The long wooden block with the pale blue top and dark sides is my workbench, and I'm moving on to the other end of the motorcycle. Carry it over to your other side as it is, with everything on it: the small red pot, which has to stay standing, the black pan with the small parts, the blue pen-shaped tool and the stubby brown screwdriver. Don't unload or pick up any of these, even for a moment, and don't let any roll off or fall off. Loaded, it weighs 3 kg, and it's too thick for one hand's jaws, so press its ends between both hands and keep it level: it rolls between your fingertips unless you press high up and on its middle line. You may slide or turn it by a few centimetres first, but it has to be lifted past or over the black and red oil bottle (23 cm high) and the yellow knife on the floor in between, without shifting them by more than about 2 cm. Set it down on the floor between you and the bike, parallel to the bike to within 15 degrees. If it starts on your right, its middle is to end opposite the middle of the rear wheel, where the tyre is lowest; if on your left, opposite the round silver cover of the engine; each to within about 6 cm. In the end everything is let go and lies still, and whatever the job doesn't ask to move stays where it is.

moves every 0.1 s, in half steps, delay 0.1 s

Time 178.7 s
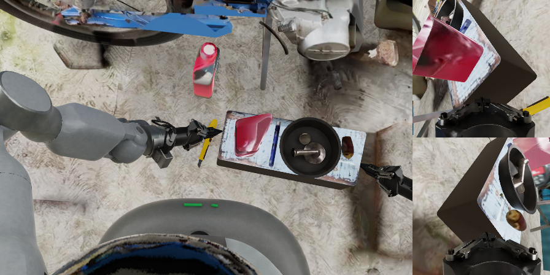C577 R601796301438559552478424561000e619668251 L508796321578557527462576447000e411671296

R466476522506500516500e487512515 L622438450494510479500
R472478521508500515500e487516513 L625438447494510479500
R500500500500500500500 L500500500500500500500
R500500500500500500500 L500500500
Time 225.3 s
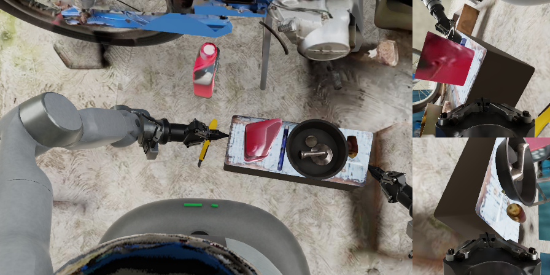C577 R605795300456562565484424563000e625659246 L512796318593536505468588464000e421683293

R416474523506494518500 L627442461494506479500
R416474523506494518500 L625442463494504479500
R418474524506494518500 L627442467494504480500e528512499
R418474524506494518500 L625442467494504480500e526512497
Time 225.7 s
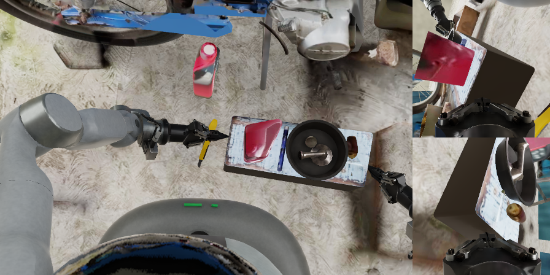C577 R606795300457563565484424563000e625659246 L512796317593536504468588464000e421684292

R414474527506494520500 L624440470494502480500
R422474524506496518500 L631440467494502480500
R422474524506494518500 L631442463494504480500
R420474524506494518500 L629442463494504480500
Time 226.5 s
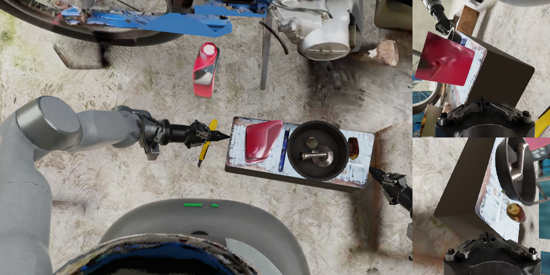C577 R606795299457563565484424563000e625659245 L512796317593536505468588464000e419685291

R418474528506494518500 L625438463494504480500e528512499
R416474528506494518500 L625436461492504479500
R417474530506494518500 L623438460492504479500
R417474530506494518500 L623440460492504479500
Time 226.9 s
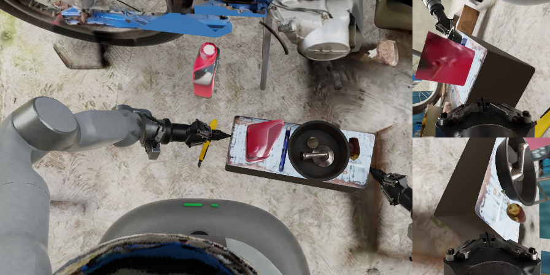C577 R606795299457563565484424563000e625659245 L513796317593536505468588464000e418685290

R422474528506496518500 L631440459494504479500
R422474528506496518500 L629440459494506479500
R422474528508494517500 L629438461494506479500
R420474528508494517500 L627436463494504479500e532512501
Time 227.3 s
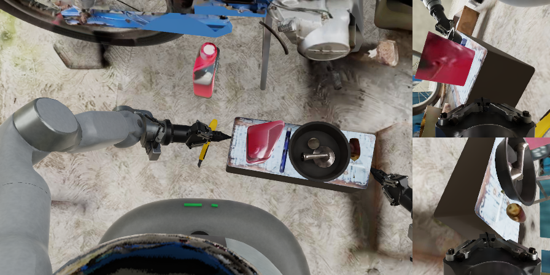C577 R607795299458563565484424563000e625659245 L513796317593536504468588464000e419686290

R418474528508494519500 L625436463494504479500e530512499
R417474530506494520500 L625438463494504479500
R417474532506494518500 L623440464494504480500
R423474530506494518500 L629440461494504480500
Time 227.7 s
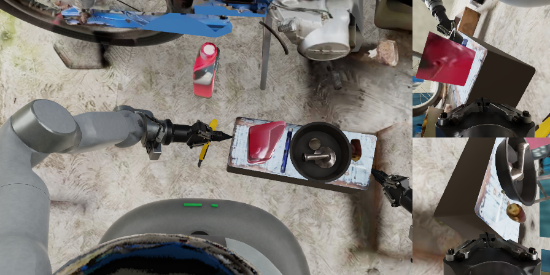C577 R608795298458563565484424563000e625659245 L514796317594535504469588464000e418686289

R422474528506494518500 L627440459494504480500
R420476526506494518500 L626434457492506479500
R420476526506494518500 L626434457492506479500
R420476526506494518500 L624436457492506479500
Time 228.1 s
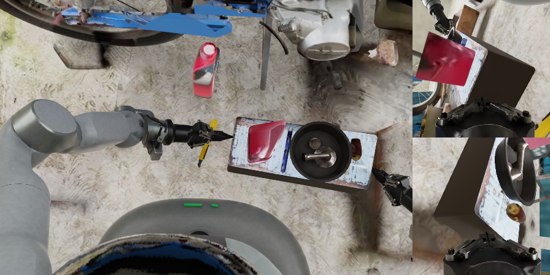C577 R608795298458563565484424563000e625659245 L514796317593536504468588464000e418687289

R420476528506494520500 L624436457492506479500e532512499
R418476528506494520500 L625436459494504479500e532512499
R416474528508494519500 L623436462494504479500
R421474530508496517500 L627438459494504479500
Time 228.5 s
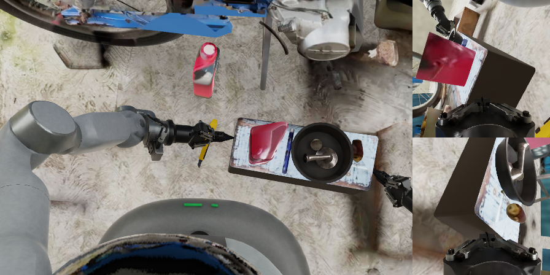C577 R609795298458564565484425564000e625659245 L515796316594535504468588465000e418687289

R421474530506496518500 L626438457492506479500
R421474530506496518500 L625438459492506479500
R419474530508494519500 L623436462494504479500
R417474530508494519500 L623436462494504480500
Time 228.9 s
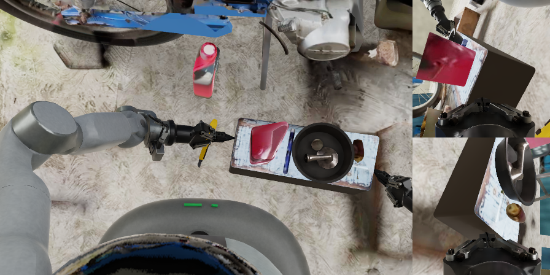C577 R609795298459564565484424564000e626659244 L516796316594535503468588464000e418687289

R417476530506494518500 L621436460494504479500
R417474532506494518500 L620434458492506479500e532512499
R417474532506494518500 L620434458492506479500
R420476528508494519500 L626434457492506477500
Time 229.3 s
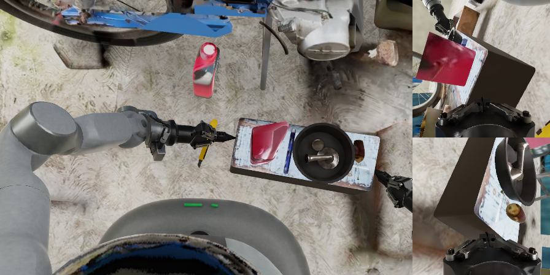C577 R610795297459564565484425564000e626658244 L516796316593536504468588464000e418688288

R419476530508494519500 L624436455494506479500
R419476530506494518500 L622436458494504479500
R417474534506494518500 L621434460494504479500
R415474535508494519500 L619434460492506479500
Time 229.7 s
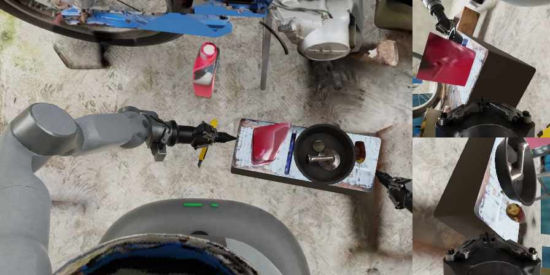C577 R611795297460564565484425564000e626659244 L517796316594535504468588465000e418688288

R414476529506494520500 L618434458492506479500
R414476529506494520500 L618434458494506479500
R419476532506496518500 L624434457494506479500
R419476532508496517500 L624434457494506479500
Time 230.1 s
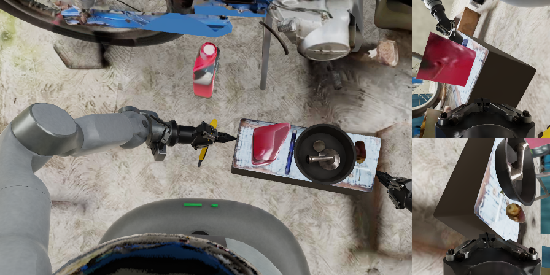C577 R611795297459564565484425564000e626659244 L517796316594535503468588464000e418688288

R419476532508494517500 L623434460494506479500
R417474530506494520500 L621436460494504479500
R417474532508494519500 L621436460494504479500e532512499
R415474533508494519500 L621434460494506479500
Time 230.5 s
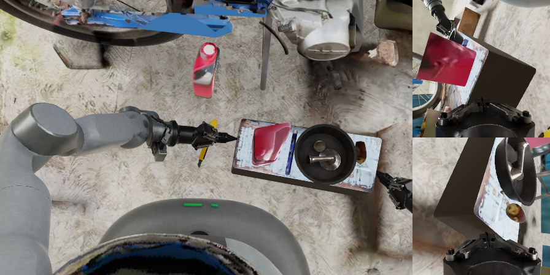C577 R611795297460564566484425564000e626659244 L518796315594535503469588464000e418688288

R419474530506494518500 L624434457492506479500
R415474533506494518500 L621438460494504480500
R415474533508494519500 L621438462494504480500
R414476529506494520500 L621438462494504480500
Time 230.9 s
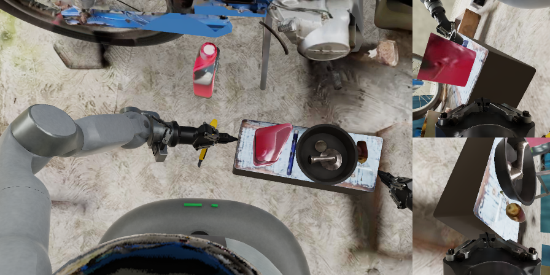C577 R612795297460564566484425564000e626658244 L518796315594535503469588464000e418689287

R414478529506494518500 L618434458492506479500
R415476533506494518500 L618432458492506477500
R415476533506494518500 L618432458492506477500
R415476533508494519500 L619432460494506479500
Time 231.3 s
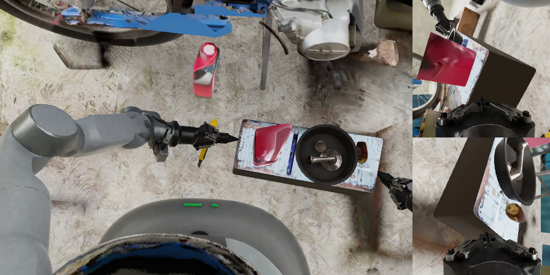C577 R612795296460564566484425564000e626659244 L518797315594535503468588464000e418689287

R413476531508494519500 L619432460494506479500
R413476533506494518500 L617432460494506479500e530512499
R413476535508494517500 L616432458494506477500e530512499
R415476535508494517500 L618432456492504477500
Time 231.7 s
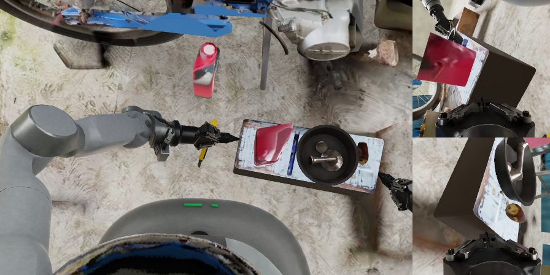C577 R613795296460564566484425564000e626659244 L519797315594535502468588465000e418689287

R411476535508494519500 L616432458492504479500
R409474537508494519500 L615432460494504479500
R402474540508492519500 L607432461494504479500
R394474545508492519500 L599432464494504479500
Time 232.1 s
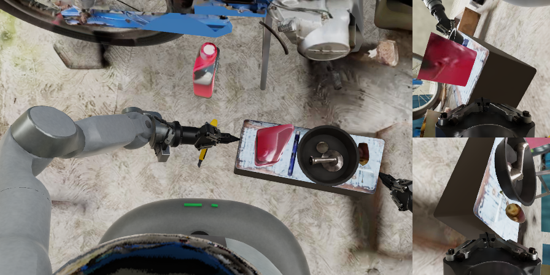C577 R613795296460564566484425564000e626659244 L520796315594535503468588465000e418690287

R380472548508490521500 L585432469492504481500
R364472552508490521500 L572434477492502481500
R364472552508490519500 L572434477494502480500
R366472548508492519500 L576436474494504479500
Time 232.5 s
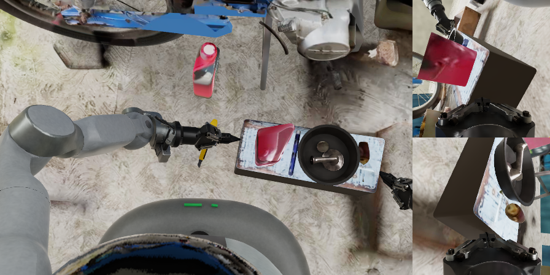C577 R613795296458564565484424564000e625660244 L519796315593536504468588464000e417689287

R357470553508490519500 L566434477494504480500
R360472546506490521500 L568434477494504480500
R362472546508492521500 L572436475494504479500
R355470553508490519500 L564438476494502480500
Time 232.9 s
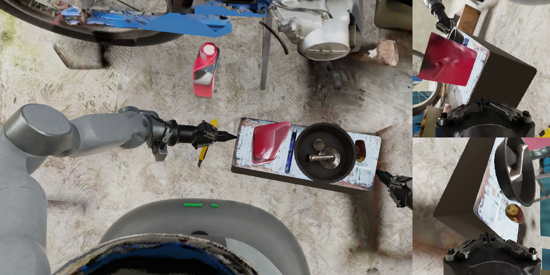C577 R611795298457563565484424563000e625660245 L517796317593536505468588464000e415688287

R358470550508490521500 L566438475494504480500
R360468548508492519500 L572438475494504480500
R355466553508492519500 L566438477494504480500
R356468551508492521500 L566440475494504480500
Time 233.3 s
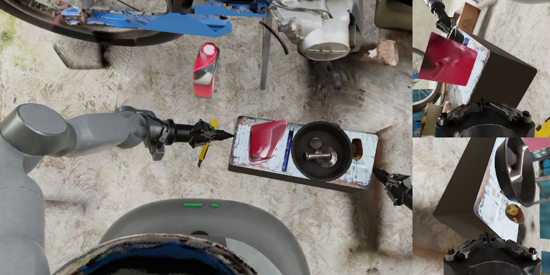C577 R608795299456563564483424563000e625660246 L515796318593536506468587464000e414688287

R360468546508492521500 L572440473494504480500
R368468543508492519500 L577438470494506479500
R358468548508490519500 L568438475494504480500
R358468548506490521500 L568438473494504480500
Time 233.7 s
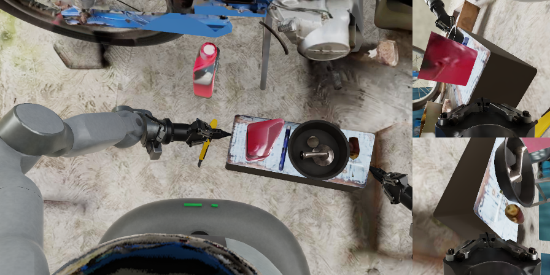C577 R606795300455562564484424563000e625660246 L513796318593537507468587463000e413687287

R360468548506492521500 L572438473494504480500
R370466547508492519500 L579440468494506479500
R364466546508492519500 L573440469494506479500
R366468546508492519500 L575440468494506479500
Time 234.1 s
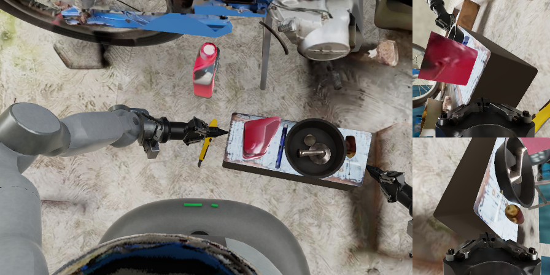C577 R604795300454562564484424563000e624660247 L511796320592537508468587463000e412686287

R366468546508492519500 L575440468494506480500
R368466545508492519500 L577440468494506479500
R358466548508490519500 L569440471494504480500
R360466548508490521500 L571440471494504480500e521496512
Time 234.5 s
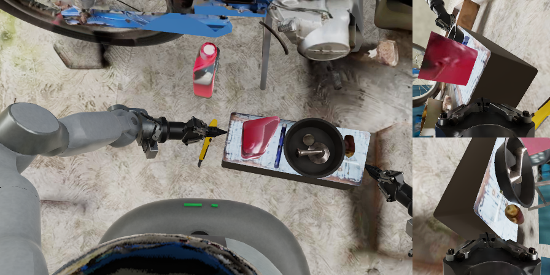C577 R603795301454562564483424562000e624660247 L510796320592538509468587463000e411686287

R362466546508492519500 L573442471494506480500e525496514
R368464547508492519500e493498515 L577440470494506479500
R370464545506492521500 L582438472494506477500
R374468543508492521500 L585440469494506477500
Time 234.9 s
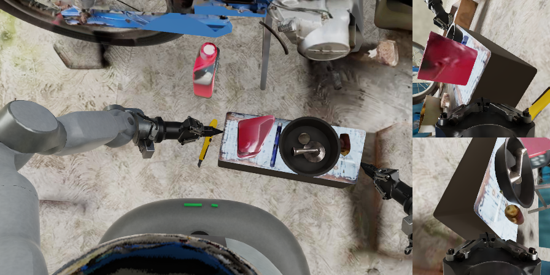C577 R601795302453562563483424562000e624660248 L507796321592539510467587463000e411685288

R373474541508494519500 L585448469494506479500
R375480539508494519500 L587454467494506480500
R375480541508494519500 L587454469494506479500
R378480542506492520500 L585460469494506480500
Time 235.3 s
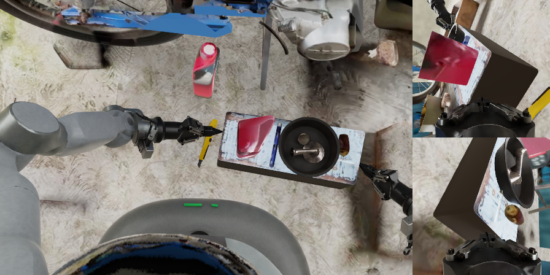C577 R600796302453561563483423562000e624661247 L507797321592538510468587462000e411686287

R379486540504492518500 L583466470494506482500
R393490537503494514500 L570472473497506486500
R407494531503494512500 L558480476497506490500
R500500500500500500500 L500500500500500500500
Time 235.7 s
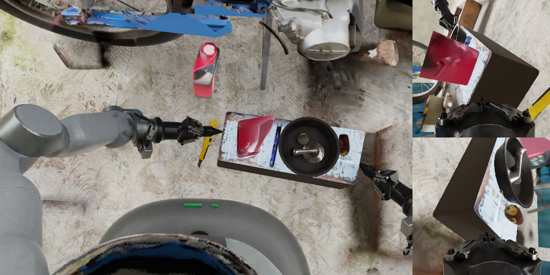C577 R603795301452560564484423561000e623662247 L508796320593535509471588462000e412687287

R500500500 L500500500500500500500
R504490498 L494504501
R508492495 L510500495
L504500498
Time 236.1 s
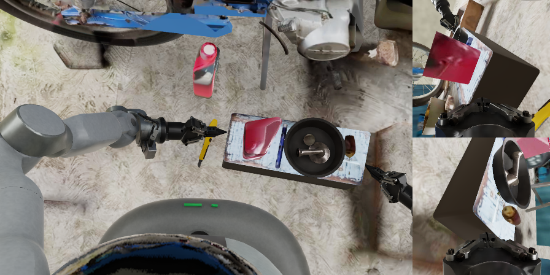C577 R605795300451560564484422561000e624662246 L510796320594534509471588462000e413688287

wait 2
R512502495 L492502499
R520502494 L486504501
R518504496 L486504501
R514506501500502496500 L488506501
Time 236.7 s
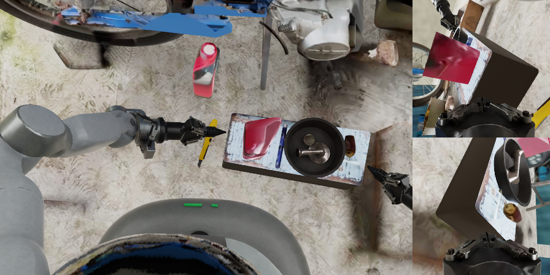C577 R607795299452560564485422561000e624662246 L509796320594534509471588462000e413688287

R510508503 L490508499500502502500
R510508503500502496500 L488510499
R507512505500504496500 L494510501
R503514506500504496500 L498514498500502502500
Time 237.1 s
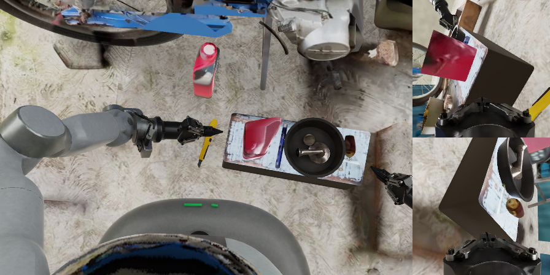C577 R609796299454561565484423562000e624663246 L507797321593535508470588462000e413688286

R498510504 L500510496
R498506504498502498500 L498506498
R500504504 L498504498
R498500504 Le509498505
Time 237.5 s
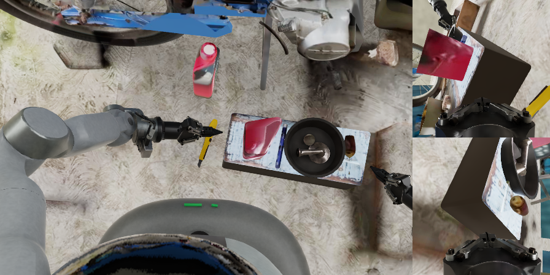C577 R610798300456563565483424563000e623664246 L507798321593536508470588463000e415689286

hold
hold
L498498504
L500498504
